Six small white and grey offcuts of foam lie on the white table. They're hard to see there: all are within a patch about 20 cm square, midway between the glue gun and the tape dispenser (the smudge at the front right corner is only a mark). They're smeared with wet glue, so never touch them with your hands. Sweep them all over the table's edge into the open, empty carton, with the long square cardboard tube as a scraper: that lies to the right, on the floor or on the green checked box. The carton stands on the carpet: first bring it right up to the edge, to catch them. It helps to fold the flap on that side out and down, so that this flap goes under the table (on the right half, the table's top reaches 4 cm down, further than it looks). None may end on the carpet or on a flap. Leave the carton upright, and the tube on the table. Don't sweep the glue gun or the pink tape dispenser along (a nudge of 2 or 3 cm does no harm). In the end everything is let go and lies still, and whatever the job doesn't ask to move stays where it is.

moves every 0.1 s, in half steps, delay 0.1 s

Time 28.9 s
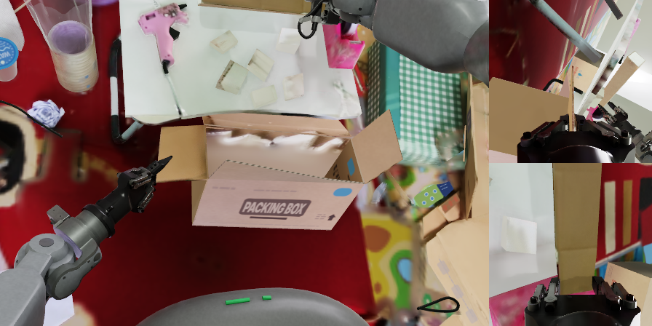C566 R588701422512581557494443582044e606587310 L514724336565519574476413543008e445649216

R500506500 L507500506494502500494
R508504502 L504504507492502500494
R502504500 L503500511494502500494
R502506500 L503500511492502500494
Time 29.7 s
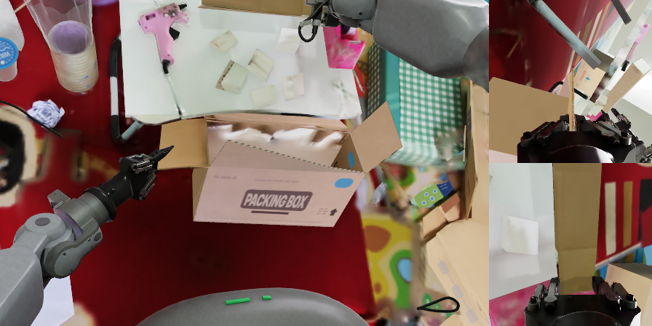C566 R588703423511581558494442581044e607589310 L514723341566525571476417551008e442646220

hold
R506500500
R504500499
R504500501
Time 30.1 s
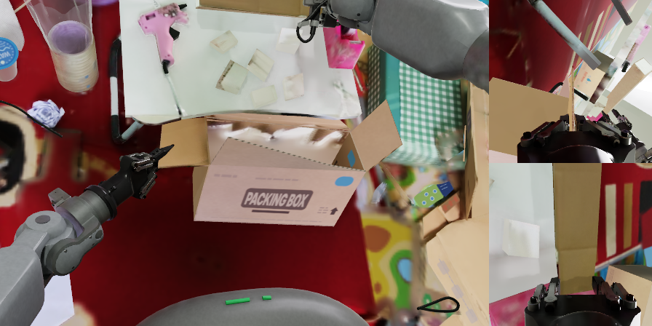C566 R588703422510581558495443582044e608591310 L514723341565526571477418552008e442646221

hold
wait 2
R502514499499500498490
R503528497497502495490
R497534487495500497490
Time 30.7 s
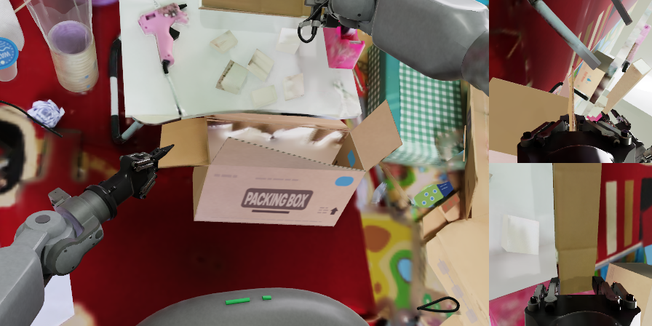C566 R589705422512581557495443582044e608592310 L514723341565526571477418552008e442646221

R494530482493498496490
R503518464488500497490
R502510445484500498490
R505506431480500499490e540468504
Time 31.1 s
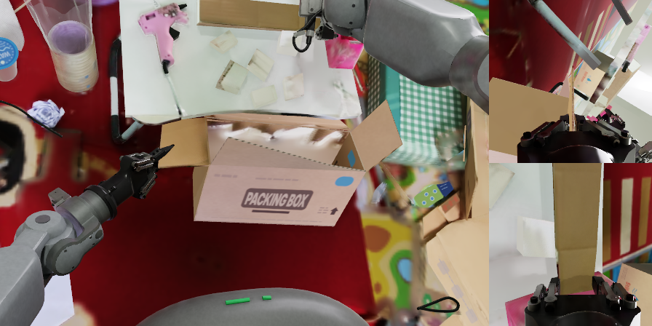C566 R589710416514585551493449586044e607594310 L514723341565526571477418552008e442646221

R510504428480500497490e545470501
R500504442485500502490
R498502442489498501490
R507504432488500499490
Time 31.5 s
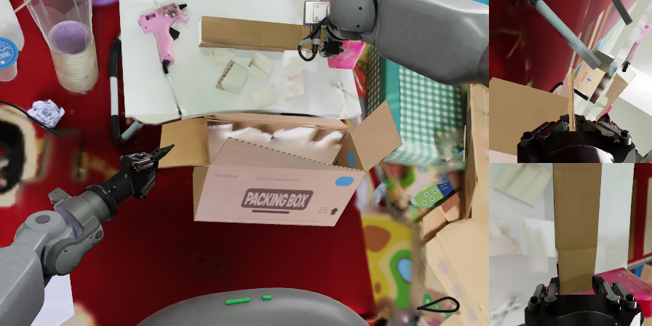C566 R591710404515590541493460591044e614587310 L514723341565526571477418552008e442646221

R506506429487500501490
R508504428490500499490
R512502427492500500490
R509504424494498500490
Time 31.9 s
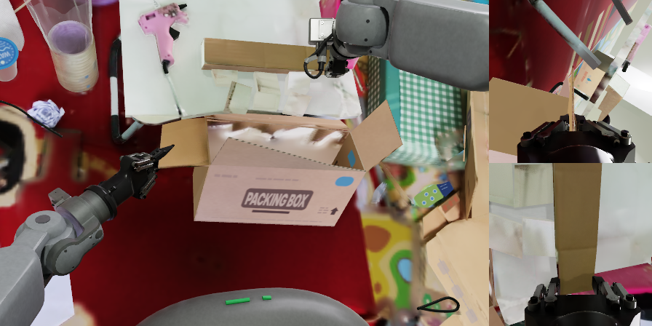C566 R593711390516593534493466594044e620581309 L514723341565526571477418552008e442646221

R507502448
R505502446496500501490
R509500438
R513502425
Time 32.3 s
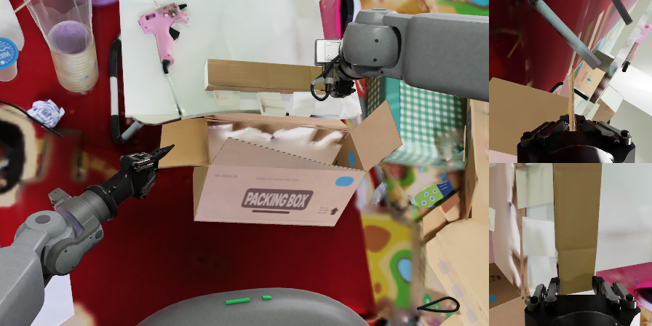C566 R595711378516593533492468595044e627577308 L514723341565526571477418552008e442646221

R508504444e505466495
R507494446496500501490e499458496
R517484440
R514490436
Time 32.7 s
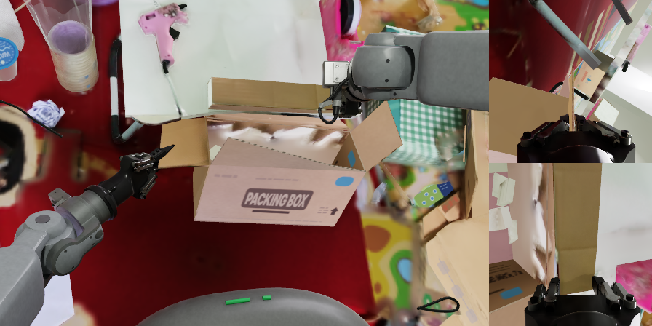C566 R597710367515594532493469595044e631571306 L514723341565526571477418552008e442646221

R507482471496498501490
R496464509494498500490
R483470549e447466507
R475488566e430486515
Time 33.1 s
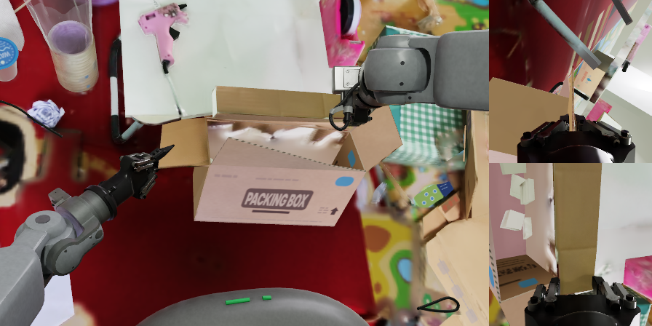C566 R597705363514595528493473596044e631565305 L514723341565526571477418552008e442646221

R482496562500498498490
R486498546
R490500539
R488502532e463508507
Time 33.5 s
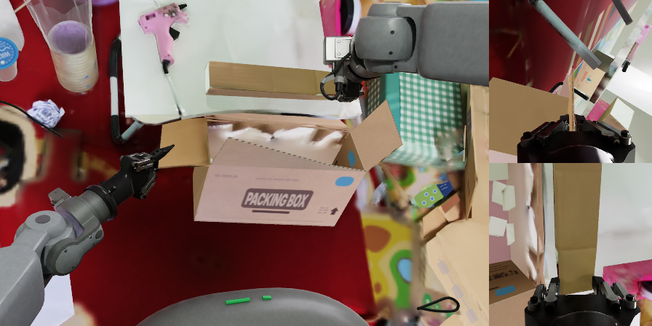C566 R594704374514595528493473596044e622564307 L514723341565526571477418552008e442646221

R489502528498500500490e466506506
R492500523
R495500521
R494500515
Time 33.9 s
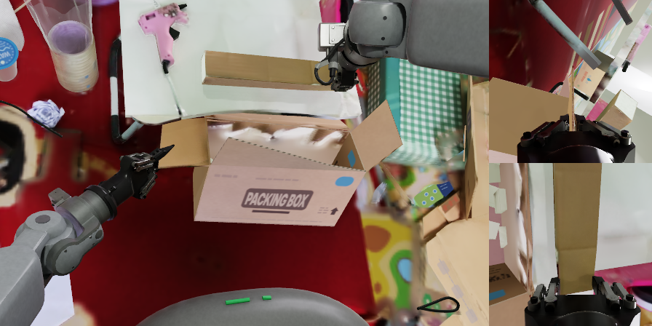C566 R592704379514595527494474596044e617566308 L514723341565526571477418552008e442646221

R495502513
R493502511
R495502511
R495502511
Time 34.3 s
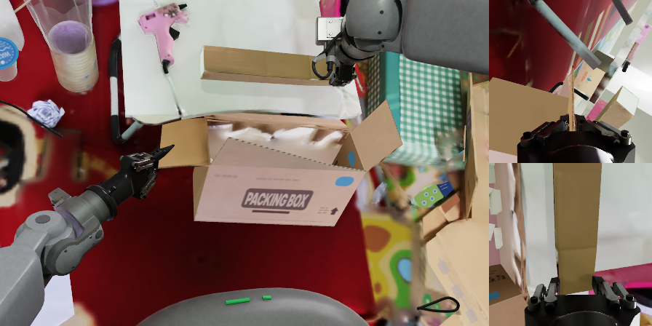C566 R591704381514595527494474596044e615567309 L514723341565526571477418552008e442646221

R497502505
hold
hold
hold
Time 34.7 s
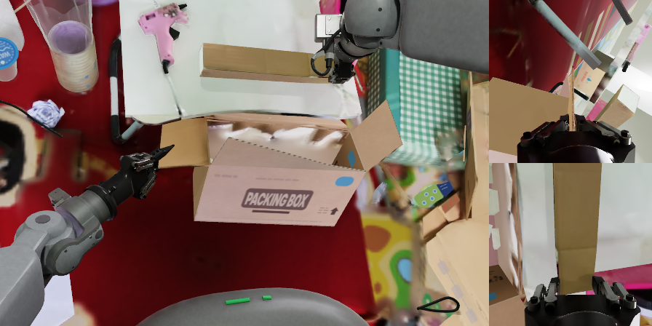C566 R591704383514595527494474596044e614568309 L514723341565526571477418552008e442646220

R496512499498498500490 L499502487506500500494
R496524499 L500502477515500500494
R498532500498498500490 L499508465521500499494
R498536501 L498510458523500500494
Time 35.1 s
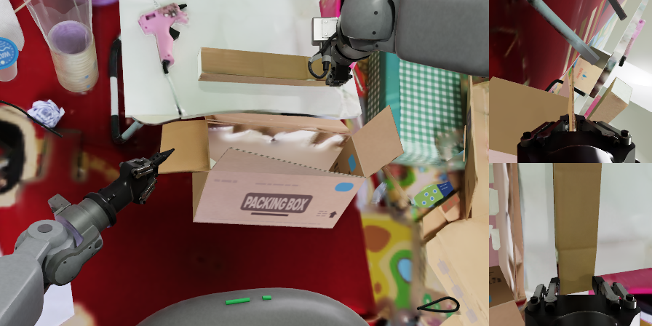C566 R590707382514596526493475597044e613570309 L514723338566520572477414545008e443647219

R497528503498498500490 L496516458523500500494
R498518501 L498516460523500500494
R499504504500498500517e510512501 L497518464521498499494e518512511
R500502502500498500517e513508499 L496520466520498501494e518512517
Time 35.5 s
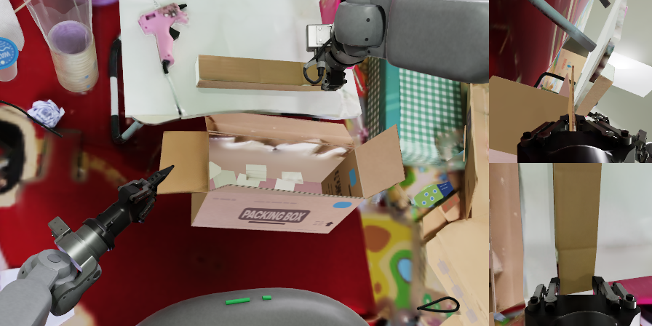C566 R590712382514596525491476597046e612574310 L515724329566506575476407529008e447650217

R497486495500502502532 L497518472520500503494
R496468491500502500523 L495516478518500501494
R491446487500500500516 L495512486512498501514
R488436483500500502506 L495510495506498501500
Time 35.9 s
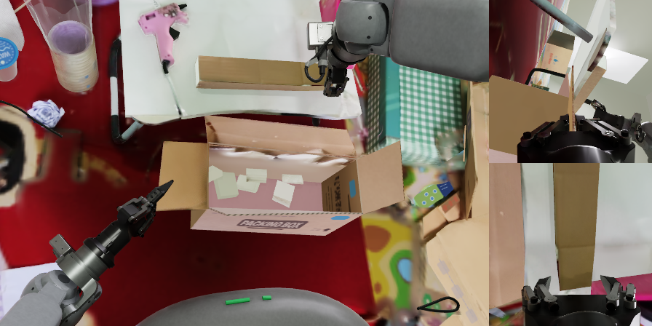C566 R590708382515596525491476597078e614571309 L515726324566495575476404515008e452653220

R489434479 L499504498
R489434477 L497508497501500502515
R487432476 L495504497501500502513
R492452483 L497504497500500502509e495494513
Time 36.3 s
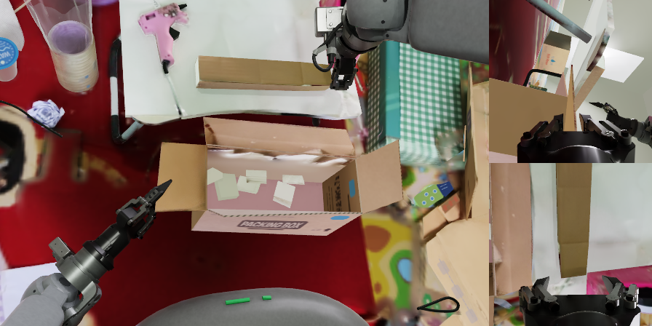C566 R587694378514596525491476597082e616560307 L514726323566494575476404513027e453654221

R496476491 L483506479500500500515e484490504
R500490492 L467506461502502500514
R499492496 L451508448500500502512
R500496498 L446502445497500503505
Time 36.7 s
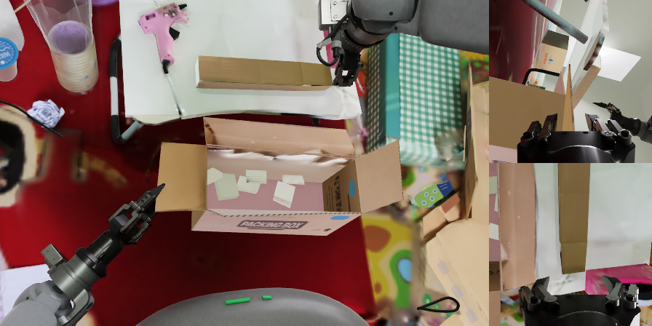C566 R586689377514596525491476597082e617555306 L510726318566492575476404512044e450652220

L453496449
L463472466
Re486490499 L470458478
Re484490498 L472454487
